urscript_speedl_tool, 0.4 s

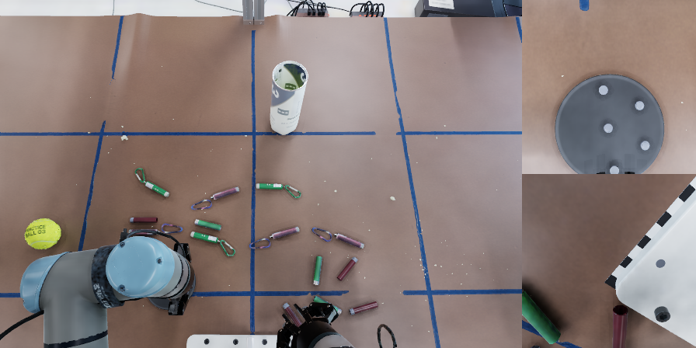R 72 763 -26, -25 91 34, -80 1 -60, 29. L -155 759 42, 0 100 0, 1 0 100, 22. Camera 795, 1 94 35, 100 -1 0

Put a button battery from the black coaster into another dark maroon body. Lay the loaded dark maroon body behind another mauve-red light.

speedl(in_tool([0.009, -0.001, 0.018, 0.00, 0.00, 0.00]), a=5) # right
rq_move(170) # right
speedl(in_tool([0.003, -0.001, 0.020, 0.00, 0.00, 0.00]), a=5) # left
rq_move(189) # left
